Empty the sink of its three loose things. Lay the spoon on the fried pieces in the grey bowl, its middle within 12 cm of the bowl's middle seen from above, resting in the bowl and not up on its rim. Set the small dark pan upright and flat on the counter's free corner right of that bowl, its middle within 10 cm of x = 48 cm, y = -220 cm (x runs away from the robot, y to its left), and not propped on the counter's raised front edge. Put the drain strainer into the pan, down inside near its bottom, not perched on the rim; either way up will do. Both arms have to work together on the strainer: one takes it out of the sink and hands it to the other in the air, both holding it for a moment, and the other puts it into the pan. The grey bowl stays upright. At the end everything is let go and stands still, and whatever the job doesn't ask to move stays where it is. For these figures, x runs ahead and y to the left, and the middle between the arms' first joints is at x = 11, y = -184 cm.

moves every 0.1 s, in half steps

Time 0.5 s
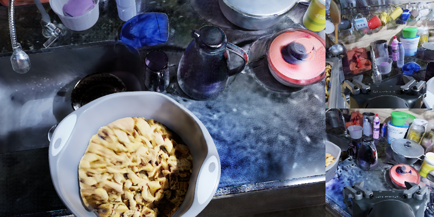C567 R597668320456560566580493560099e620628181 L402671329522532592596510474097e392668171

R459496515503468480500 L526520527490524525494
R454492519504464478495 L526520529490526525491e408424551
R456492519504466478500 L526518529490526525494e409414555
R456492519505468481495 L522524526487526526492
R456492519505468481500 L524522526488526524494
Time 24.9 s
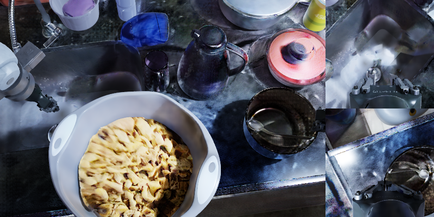C567 R595723329492599512403490524005e638616245 L423730350513598515576500435035e398582288

R501520496 L493524503500494500500e510512512
R501518494 L494524501e512510512
R499516496 L494520501500496500500
R498512498 L493516503
R499512496 L497512504
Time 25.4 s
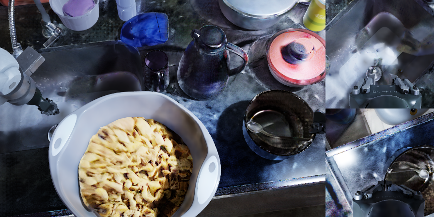C567 R595727328492599512403490524005e638614247 L421735350512598515578500438035e399584290

R499510496 L497508504502498500500
R499510496 L499504504
R498512498e496480513
R500512498e495476517
R502506498
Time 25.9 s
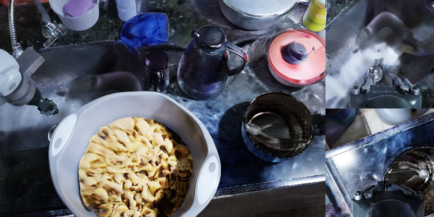C567 R595729328492599512403490524005e637611250 L421736350512598516579501439035e399585290

Le510496504
Le510496504
hold
hold
hold
R498502498500500500530
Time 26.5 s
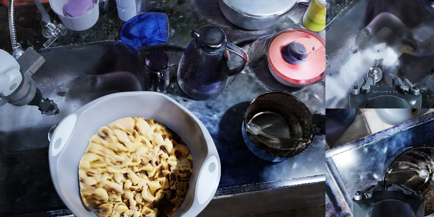C567 R595729328492599512403490523005e637611250 L421736351512598516579500439035e400585291

R498502498500500500530
R498500498500500500523
R500500498500500500507
hold
hold
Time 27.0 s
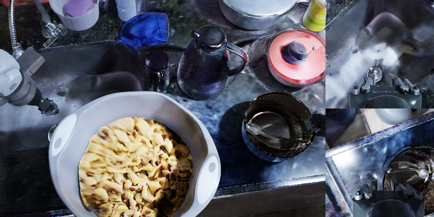C567 R595729328492599512403490523033e637611250 L421736351512598516579501439035e400585291

hold
R501482496 L500522502498498500500
R501464494498496500500 L499544504
R492456501498490500500 L495564503498496502500
R491458503498486498500 L493570505498494502500
R489464504499482496500 L491574505498494502500
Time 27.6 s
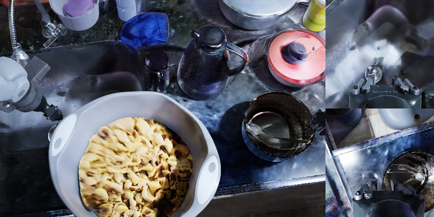C567 R595721327494599509402492516033e637612247 L421749350511598514581499441035e402595295

R487472506496480497500 L487572506498494502500
R492480501497480495500e477402551 L487562506498494502500
R502486500495480491500 L483560505e495558507
R492492499493476493500 L479564505500496502500e491562505
R490494500493478495500e459422560 L476558500
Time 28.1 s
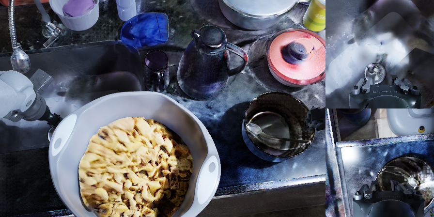C567 R592718327495600504400496498033e633596257 L418764350510599513583499444035e402609298

R492494501493474493500e446416568 L471556501
R492496499491468490500 L469560503500498500500
R488494498490466490500 L466560498
R486494502489466492500e425434570 L467550502
R487496502491464490500e423442568 L479526505
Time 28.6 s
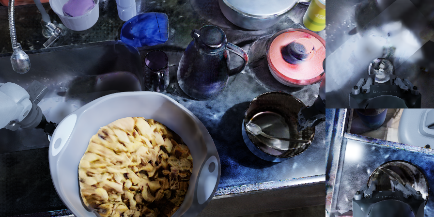C567 R587715327502600496405501468033e616576275 L410779350510599512584498446035e402622299

R490500500492464488500 L489508502
R486504498490466490500 L497500504
R480504499489466492500e434474552 Le513496506
R482506501491464492500e426474552 Le513496506
R486510500491464492500
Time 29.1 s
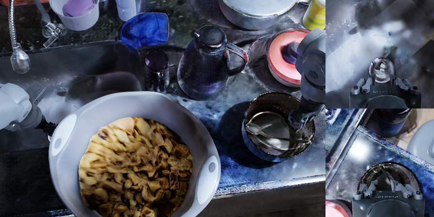C567 R584716327512599490421504439033e600569288 L410779350509599512584499446035e404623300

R487512496489466492500
R482510499489466492500e419484547
R480510501491466492500e404478549
R490508500493470491500
R492508497493480495500
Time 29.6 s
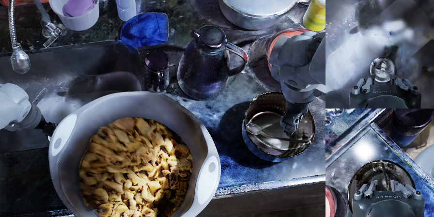C567 R581718327522597488441503419033e584567297 L409779350509599512584499446035e404623300

R490508496494484497500e431490525 Le513496506
R487508502497482495500e414486526 Le515496507
R496504497495480493500
R493506495493482495500
R492506497495482495500e455502515
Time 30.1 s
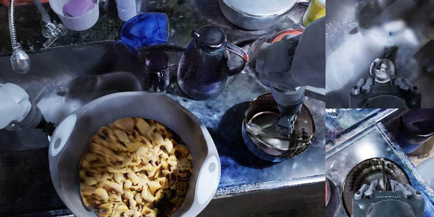C567 R579720327527595488453502412033e572565301 L410779350509599512584499446035e405623300

R492506499496488497500e462500510
R499502496
hold
hold
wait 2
R507516497 L502512502
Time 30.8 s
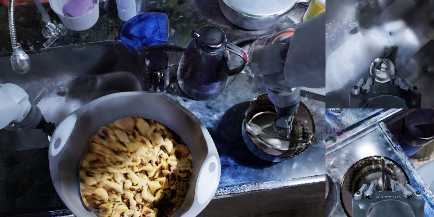C567 R578721327529595488458501409033e567566303 L409780350509599513584499446035e406623300

R513530494500498500500 L503524505
R518538491500496500500 L506530503
R518536491 L505526505
R512524492 L503516505
R509520495 L504514503
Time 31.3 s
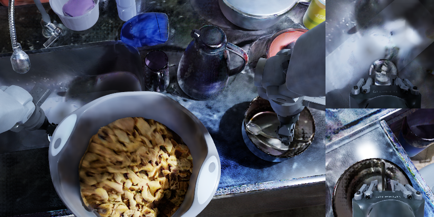C567 R581728325529595488460501408033e569571306 L410785351509599513584499446035e408629301

R509518497 L504514503
R509518497500498500500 L504516501
R508514499 L502512500
R506512499 L502510498
R504510499 L502508498
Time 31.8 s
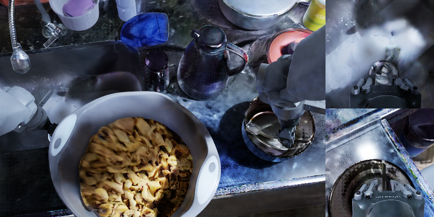C567 R583732325529595488461501408033e569574308 L410788352509599513584499445035e409632301

R504510499 L502510498
R504510499 L502510498
R504510499 L502512498
R502506500 L502508498
L502504498
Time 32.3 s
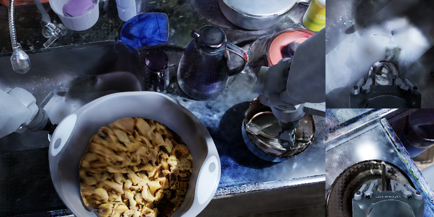C567 R583733324529595488461501408033e570575308 L411789352509599513584499445035e409634301

hold
L503502496
L503502496
L503502496
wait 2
R500500500500500500467 L500502498500500500464
R500500500500500500467 L500500498500500500464
R500500500500500500478 L500500500500500500476
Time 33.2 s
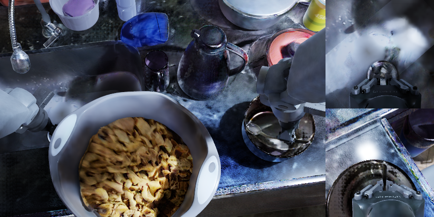C567 R583734324529595489461501408008e570575308 L411790352509599513584499446013e409633301

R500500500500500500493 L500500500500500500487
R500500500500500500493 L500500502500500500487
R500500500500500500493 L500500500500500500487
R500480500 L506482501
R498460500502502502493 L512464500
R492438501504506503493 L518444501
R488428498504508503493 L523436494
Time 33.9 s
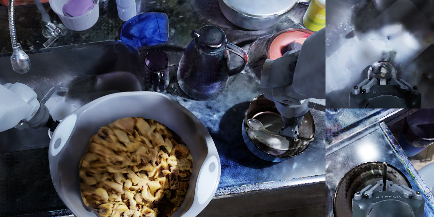C567 R583727324528595489459501409008e571570305 L413783353509599513584499446013e409627301

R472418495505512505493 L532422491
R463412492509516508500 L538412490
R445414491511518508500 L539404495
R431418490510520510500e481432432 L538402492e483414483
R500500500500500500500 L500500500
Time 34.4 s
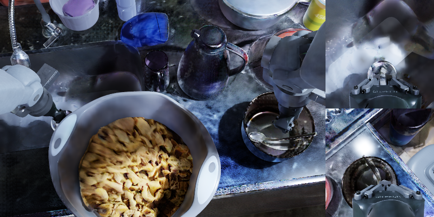C567 R572707323521598493447505416000e571553289 L422761353509599513584499446013e407605300

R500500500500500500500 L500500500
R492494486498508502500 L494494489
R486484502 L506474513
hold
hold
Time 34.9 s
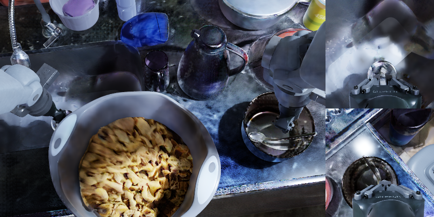C567 R572707322520598492445504417000e570553290 L422760352510599513584499446013e406606300

hold
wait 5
R506506503500492498534
R511512506498484498534
R513520504496478497527
R519524507497474495509
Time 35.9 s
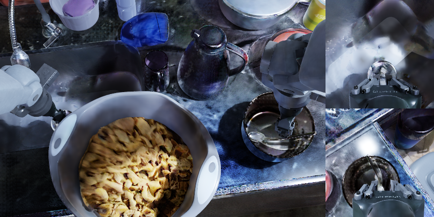C567 R574709324523597494457504410032e569554291 L422761352509599512584499446013e406606300

R525526506495470495500
R527528507495468493500
R529532507495468493500
R527534507495468495500e518530523
R530540505497476495500e530536525
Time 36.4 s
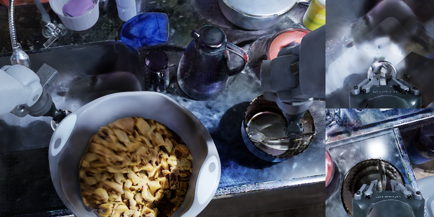C567 R581716326530595498486502401033e568560297 L422761352509599512584499446013e406606300

R522548502496482497500
R518550501496486497500
R520544501498492498500e522538524
R518534501e528532517
R508530499
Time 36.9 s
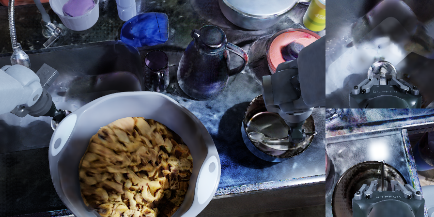C567 R585725327532595499495501400033e572567303 L422761352509599512584499446013e406606300

R506526501
R508522499
R506518499
R506516499
R506514501
